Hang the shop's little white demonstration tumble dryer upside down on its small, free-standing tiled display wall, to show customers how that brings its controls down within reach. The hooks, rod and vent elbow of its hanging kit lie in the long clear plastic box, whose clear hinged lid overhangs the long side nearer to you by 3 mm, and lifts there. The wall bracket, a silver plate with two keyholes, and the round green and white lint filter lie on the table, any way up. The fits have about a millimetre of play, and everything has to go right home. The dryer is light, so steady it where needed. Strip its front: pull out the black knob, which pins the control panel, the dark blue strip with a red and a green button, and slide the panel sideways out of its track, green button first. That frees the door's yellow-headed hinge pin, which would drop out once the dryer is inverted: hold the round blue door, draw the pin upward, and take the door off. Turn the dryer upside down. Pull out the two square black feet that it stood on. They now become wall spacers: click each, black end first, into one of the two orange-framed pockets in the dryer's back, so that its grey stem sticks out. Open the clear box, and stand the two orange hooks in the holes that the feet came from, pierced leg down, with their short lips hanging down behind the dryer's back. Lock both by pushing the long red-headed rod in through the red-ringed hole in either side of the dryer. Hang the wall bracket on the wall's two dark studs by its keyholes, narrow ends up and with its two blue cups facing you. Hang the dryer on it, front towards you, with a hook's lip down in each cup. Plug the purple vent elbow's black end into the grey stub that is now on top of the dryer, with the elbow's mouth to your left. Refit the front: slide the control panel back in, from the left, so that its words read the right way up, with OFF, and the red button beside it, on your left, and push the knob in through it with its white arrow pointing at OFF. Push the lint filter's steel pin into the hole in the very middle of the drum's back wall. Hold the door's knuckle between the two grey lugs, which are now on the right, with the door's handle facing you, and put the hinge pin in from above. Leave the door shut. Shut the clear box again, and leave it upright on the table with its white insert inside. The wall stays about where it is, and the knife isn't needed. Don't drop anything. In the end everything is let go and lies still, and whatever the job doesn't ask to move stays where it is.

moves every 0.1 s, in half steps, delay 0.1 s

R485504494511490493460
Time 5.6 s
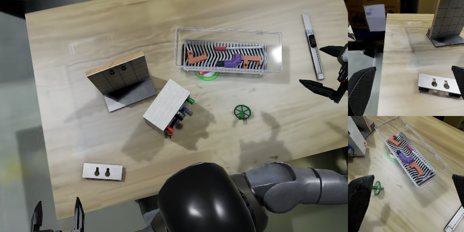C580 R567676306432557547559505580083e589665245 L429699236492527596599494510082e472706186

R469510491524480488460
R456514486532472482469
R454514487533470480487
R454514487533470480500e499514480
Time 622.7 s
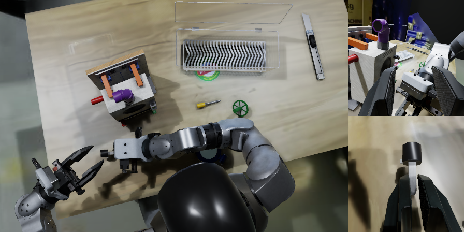C580 R455728264418557497495498600007e535704273 L453686261577492563561481423038e437675193

R515456482494486521494
R513454483495486524494
R514456486498488523494
R515456489500488523494
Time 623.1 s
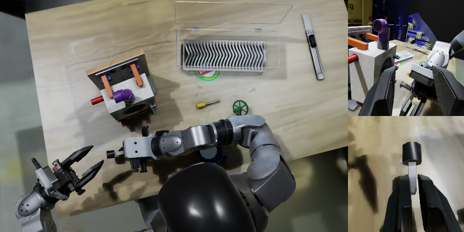C580 R459724263414551491489500599007e542703275 L453686261577492563561481423038e437675193

R516454491500488522494
R515452489500488523494
R514454490500488523494
R507462492501490520494
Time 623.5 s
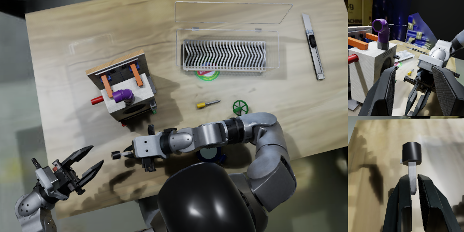C580 R463720262411543486484499599007e548701275 L453686261577492563561481423038e437675193

R508462496504492518494
R511460498504492518494
R518458503506492519494
R517454500507490522494
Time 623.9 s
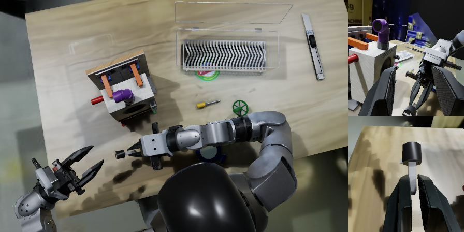C580 R466716263409538484481496598007e553700276 L453686261577492563561481423038e437675193

R516456502507490522494
R511462500506490519494
R510462502506492517494
R512462507511494517494
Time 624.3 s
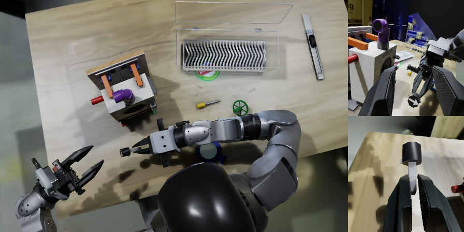C580 R469712264407532481477491597007e558697276 L453686261577492563561481423038e437675193

R515462510513494518494
R515460510514492520494
R514460509512492519494
R512464509513494518494 L510506502
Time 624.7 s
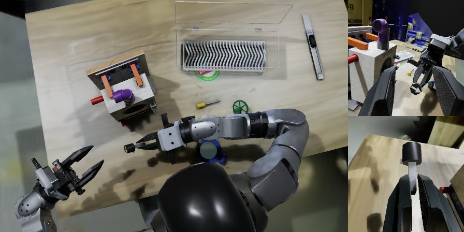C580 R472709267406527481476483595007e561695276 L453686261577492563561481423038e437675193

R509470510511498515494 L519512505
R509474510512498513494 L529518509
R509474510512498513494 L531522507
R510474508512496513494 L531520507
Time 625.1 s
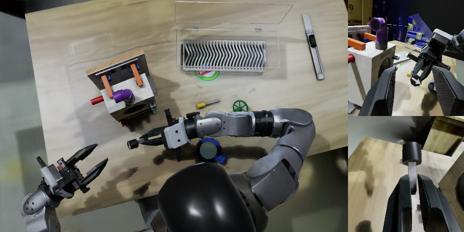C580 R474705269404523482476476594007e564693276 L456687262577491564561481423038e437676193

R508476507510498512494 L529520507
R506476507510498512494 L528518506
R504480501507498509494 L520514503
R504482501507496509494 L518512503
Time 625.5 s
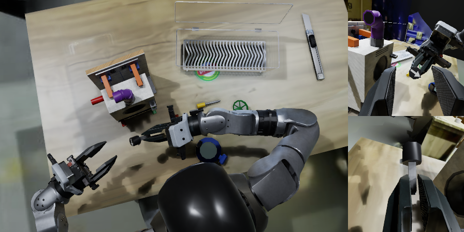C580 R475703271403520483478470593007e566692275 L460690264577491564561481423038e438679193

R506484500507498509494 L518512504
R506482500507498509494e506504489 L522512504
R506484500507498509494 L520512503
R503480499507498511494 L520512503
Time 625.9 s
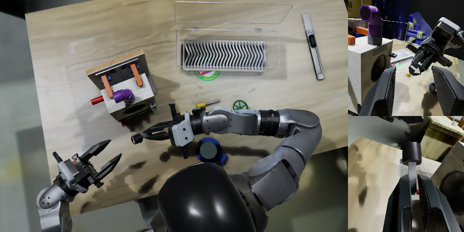C580 R476703272403519484479467592007e567692274 L462691265577491564562481424038e438680193

R503482497507496509494 L518510503
R503484499505496508494 L516510502
R504486500504498508494 L516510502
R504486500504498508494 L516508502
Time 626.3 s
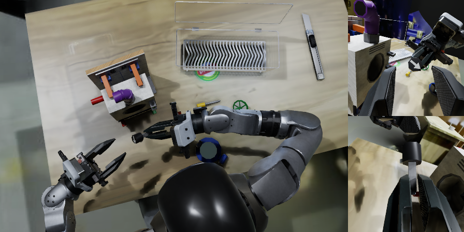C580 R477701273403516485480464591007e568692273 L464692265577491564561481423038e438681194

R505486498506498507494 L516508502
R503486499506498507494 L515508501
R503486499506498507494 L515510499
R503484497505498508494 L517510500
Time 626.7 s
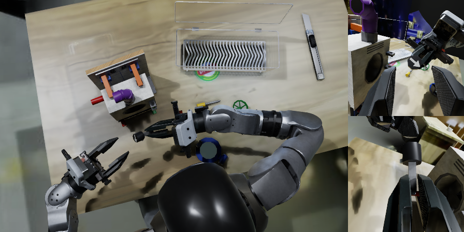C580 R477701273402515485480461590007e568692273 L466693266576492564562481424038e438682194

R505486498505498508494 L517508500
R505486498504498508494 L516508502
R504486500504498508494 L516508502
R503488499504498506494 L515508501
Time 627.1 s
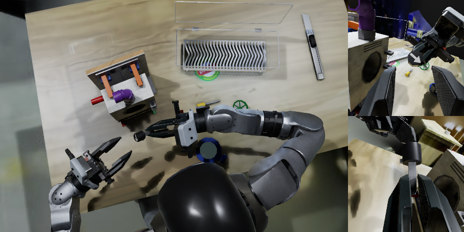C580 R478700274402513486482460590007e569692273 L468694266576492564562481424038e439683194

R503490499504498506494 L511506498
R501490496502498505494 L510504497
R501490496 L509504499
R501490496 L507504498
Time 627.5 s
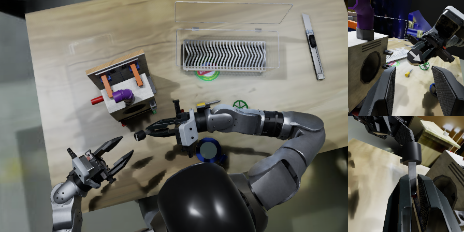C580 R478700274402512486482459589007e569692272 L468695267576491564562481424038e439684194

R502490494 L507504498
R502490494 L505504498
R502490494 L507504498
R500490494 L507504498
R500490494 L505504498
R500492496 L508504496
R500492496 L507504498
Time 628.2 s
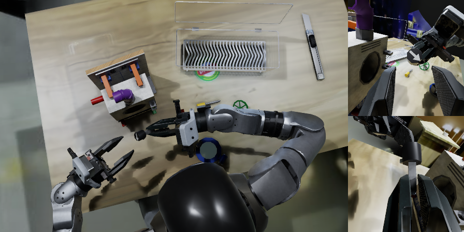C580 R478699274402512486482458589007e569691272 L468695267577491564562481423038e439684194

R500492496 L507504498
R500492496 L506504496
R500492496 L506504496
R500492496 L505504498
R500494496 L505504498
R501496496 L505504498
L505504498
L505504498
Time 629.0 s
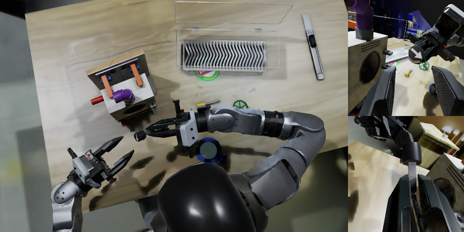C580 R478699274402511486482458589008e569691272 L468695267577491564562481423038e439684194

L505504498
L505504498
L504502500
hold
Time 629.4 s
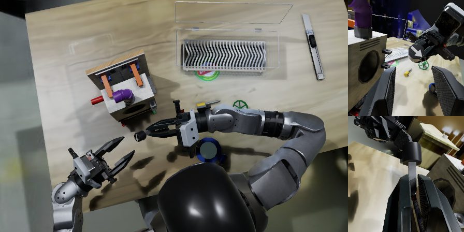C580 R478698274402511485482458589008e569691272 L469695267577492563561481423038e439684194

hold
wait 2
L507498503500502500495
L512496507500502500495
L516496508
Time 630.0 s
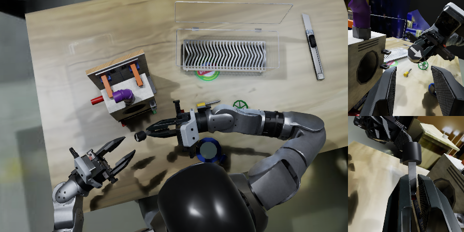C580 R478698274402511485482458589008e569691272 L470695267577492563561481423035e439685195

L514498507
L512498507
L512498509
L511498506497500501500
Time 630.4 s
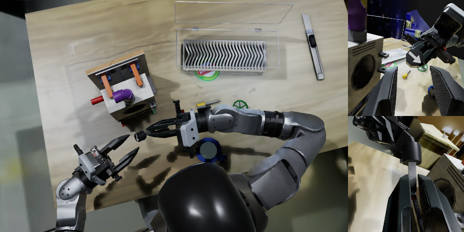C580 R478698274402511485482458589008e569691272 L472694268578491562560481422034e439685195

L511498506
L507500503
L507500505
L507500505
